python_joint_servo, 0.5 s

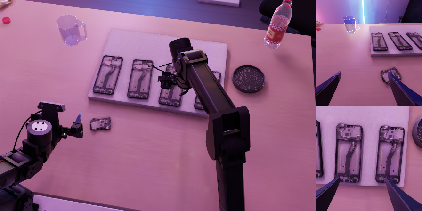R joints 27 123 111 -55 11 22, 466 -107 96, 38 0 -93, 3 -100 1, 86. L joints -19 46 10 16 -19 -5, 291 250 108, 93 -1 -37, -2 -100 -2, 88. Camera -227 -137 1066, 53 9 -84, 17 -99 0
right.servo_j([0.464, 2.147, 1.940, -0.956, 0.201, 0.376])
right.gripper.move(0.086)
left.servo_j([-0.340, 0.811, 0.181, 0.273, -0.326, -0.091])
left.gripper.move(0.088)

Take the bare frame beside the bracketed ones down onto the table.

right.servo_j([0.389, 1.845, 1.545, -0.831, 0.135, 0.247])
right.gripper.move(0.088)
left.servo_j([-0.465, 1.281, 0.614, 0.067, -0.414, -0.273])
